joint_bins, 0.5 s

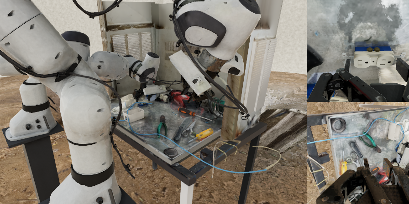R joints -21 -33 -11 -155 31 110 -43, 336 -359 275, 18 57 -80, 0 82 58, 32. L joints 94 -80 -106 -112 -63 122 -67, 577 197 26, 8 40 -91, -98 19 -1, 81. Camera -192 -783 520, 61 70 -37, 75 -66 0

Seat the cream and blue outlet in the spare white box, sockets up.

128 128 128 128 128 128 128 93 129 129 128 129 129 127 127 120
